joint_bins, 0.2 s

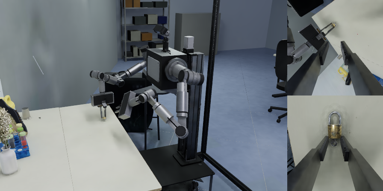R joints 155 -97 -121 -57 30 115 -65, 518 -119 30, 1 3 -100, 99 16 1, 23. L joints -105 -60 129 -135 -49 63 137, 472 123 171, 29 -81 -51, 43 59 -69, 24. Torso joints 533. Base. Head 0 52. Camera 843 1688 854, -31 -89 -34, -94 33 0

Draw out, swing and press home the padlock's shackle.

129 127 126 136 127 126 126 0 128 128 128 128 128 128 128 68 128 128 128 128 128 128
